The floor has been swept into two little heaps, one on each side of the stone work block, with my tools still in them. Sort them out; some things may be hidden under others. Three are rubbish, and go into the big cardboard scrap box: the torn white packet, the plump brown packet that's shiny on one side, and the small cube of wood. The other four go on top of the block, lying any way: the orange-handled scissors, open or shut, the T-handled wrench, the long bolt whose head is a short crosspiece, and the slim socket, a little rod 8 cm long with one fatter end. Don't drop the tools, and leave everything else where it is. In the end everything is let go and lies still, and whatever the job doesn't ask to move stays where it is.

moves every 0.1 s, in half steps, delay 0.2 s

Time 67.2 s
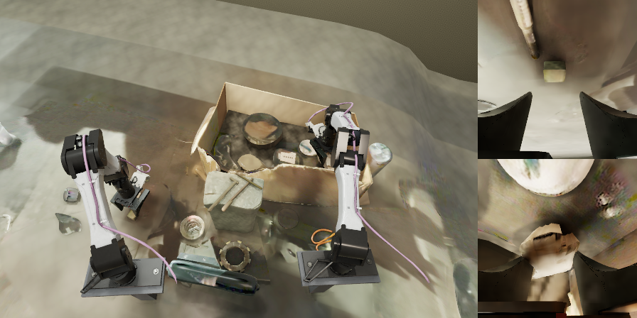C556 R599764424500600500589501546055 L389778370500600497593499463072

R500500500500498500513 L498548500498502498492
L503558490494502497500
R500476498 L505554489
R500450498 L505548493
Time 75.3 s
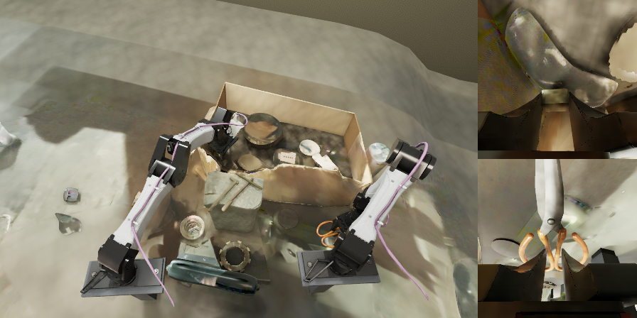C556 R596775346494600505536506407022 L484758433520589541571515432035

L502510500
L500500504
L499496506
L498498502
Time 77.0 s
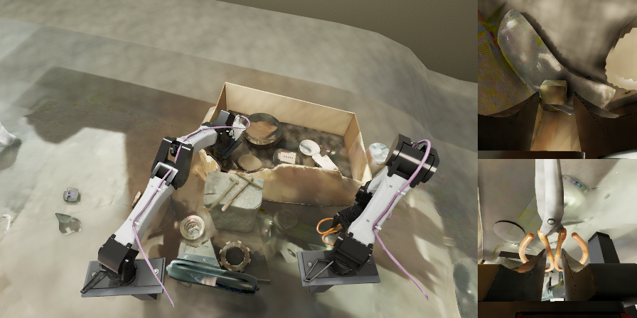C556 R592757345492600502540505408022 L485761432519589541572516432050

R430384531503500494490 L499408494
R423390535503502494490 L500380502504500499500
R415394550505504493490 L499344508504498497500
R413394570509506491490 L495324509502494496500
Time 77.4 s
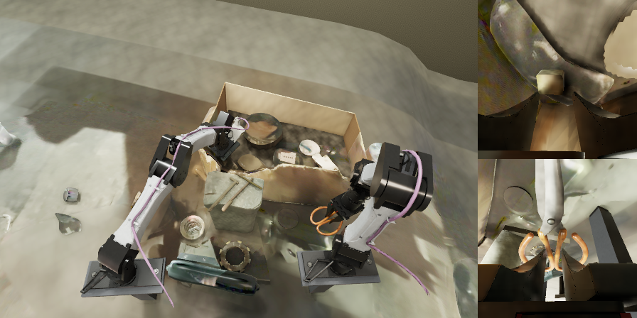C556 R578735345493600499547503412022 L483756428517591537571514432050

R402398576511508491490 L475316505499490494500
R394404573509510491490 L460310511501486492500
R384412570509510493490 L423326506499482492500
R378416571509512493490 L397346499499478490500
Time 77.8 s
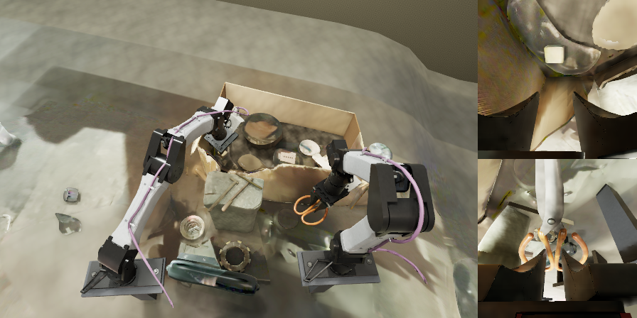C556 R560718350496600498554501416022 L479736423512595528572511432050

R370426570507512495490 L373390482493476491500
R367436568505510495490 L354432462486476498500
R361446567505510495490 L351480449480478500500
R357452567505508495490 L358508442478480501500
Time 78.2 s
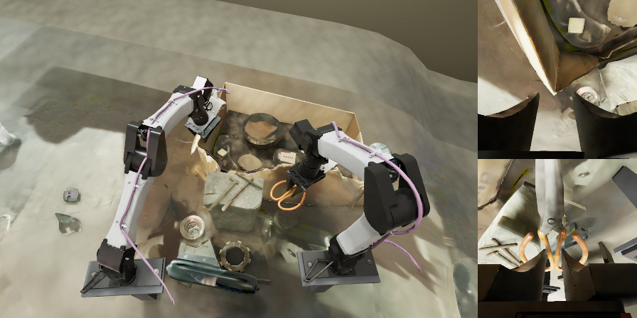C556 R539705357498600499557500418022 L459718421511596526581507442050

R353462566505508495490 L364524443478482501500
R349472566504508497490 L369528449482484502500
R347488565504508497490 L372534456486484500500
R343502563504506497490 L374540460488484502500
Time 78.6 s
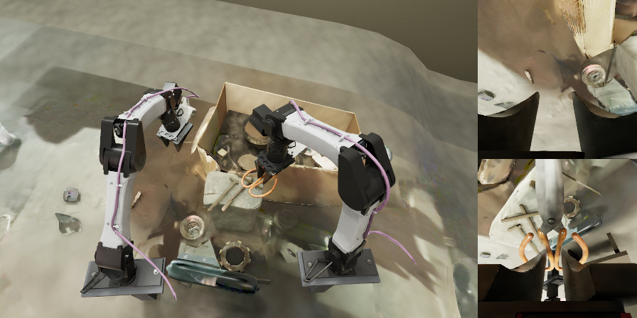C556 R515696364500600498559498419022 L434725410505599510589501454050

R350532558506506499490 L378550461488484502500
R356558555506508499490 L382562463487486504500
R392592543504508497490 L384586459487488506500
R421616534504508497490 L389610454483490508500
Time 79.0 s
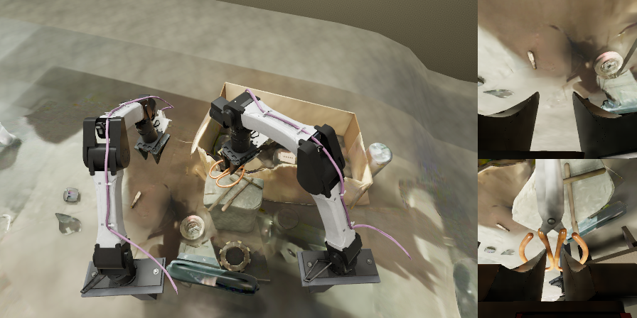C556 R490699371501600498560498420022 L414733404503600504594498465050

R459608525504508499490 L398634443479492507500
R479590522504506499490 L404642444481496506500
R497558510502506496490 L423646454487500504500
R503546504499504494490 L440650460490502503500
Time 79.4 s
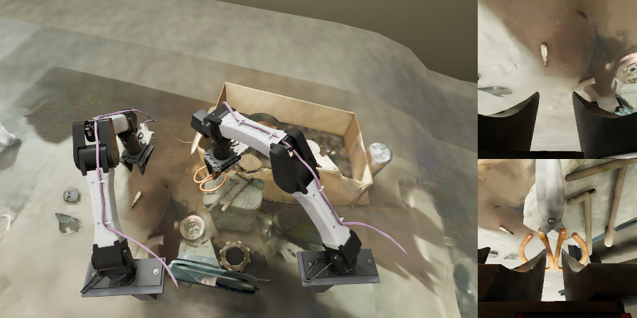C556 R480713375499600500559500419022 L397752399500600499596499472050

R501536504499504494490 L466630466490504501500
R501532508501504494490 L483610474492504501500
R499532508501504494490 L489560495
R499532508501504494490 L487522510502502502505
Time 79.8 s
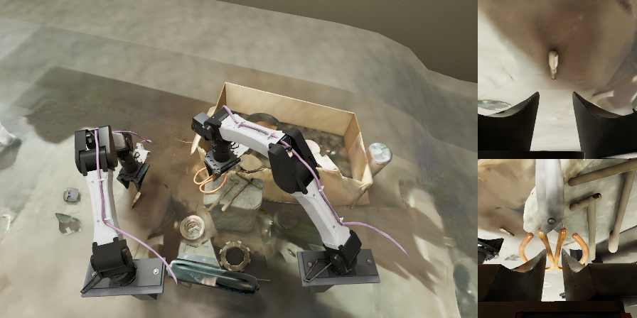C556 R481715374500600499558499419022 L391775392501600493596498472050

R499526506 L486502518
R497512506 L486500518
R495500505 L489504509
R496496503 L489504505
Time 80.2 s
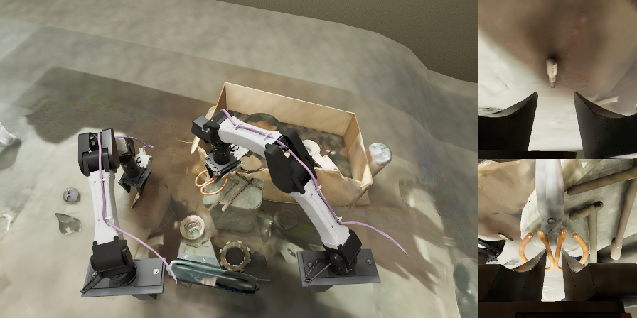C556 R481719375503600498557497418022 L390777392500600494596498472054

R496496503 L490506501
R496496501 L492506499
R496496501 L496504498
R496496501
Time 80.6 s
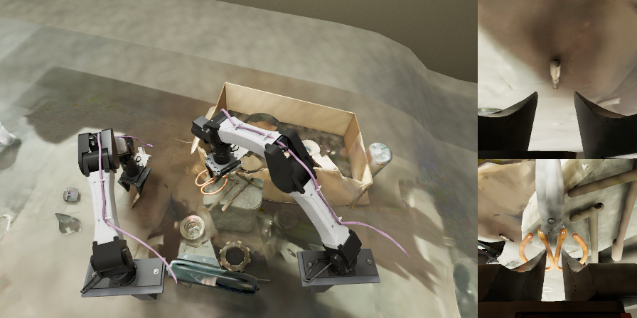C556 R481719375503600499557497418022 L389778393500600495596499472054

R496496501
R496496501
R498496502
hold
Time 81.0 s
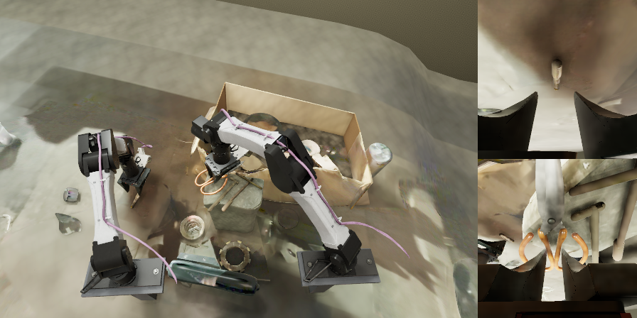C556 R481719375503600499557498418022 L389778393499600494596499472054

hold
R498508500 L500524500506502501488
R498518498500502500490 L500548496510504501488
R498526498498504500490 L502564486504504500493
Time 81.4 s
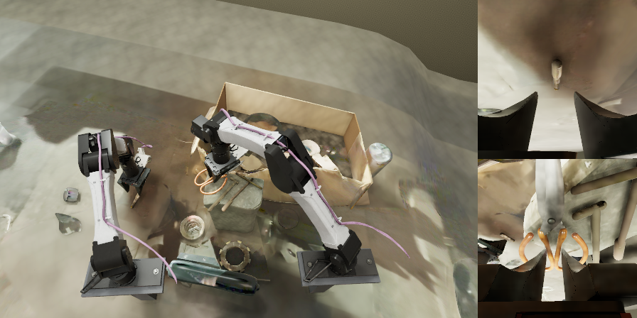C556 R481719375503600500557498418022 L388778395499600496596500471050

R503534494496506498490 L508572465492504497500
R507532489495504495490 L508560467492502497500
R510526487495504495490 L501540488
R512518485495502495514 L497518508
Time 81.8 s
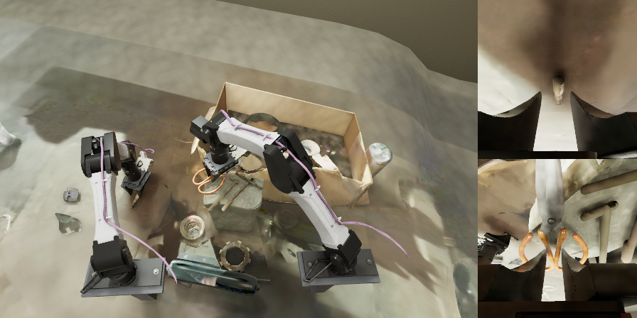C556 R479721377500600501555501417022 L389789392499600497595500470043

R512516485495502495510 L497514512
R514516488495502495508 L500516504502500500460
R514516488495500495500 L500516498500500498460
R512488487497500496500 L503514492498500498480
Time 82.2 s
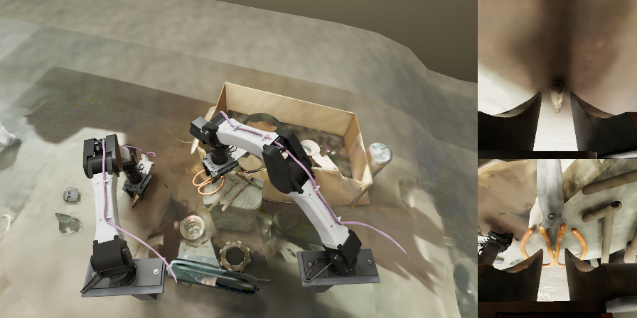C556 R479721377501600501555501416032 L388790393497600499595502469021

R509454491 L503514492498500498484
R529418494500502500500 L503512492498500498485
R542384499506504503500 L503510492498500498485
R581378500513506508507 L503508492
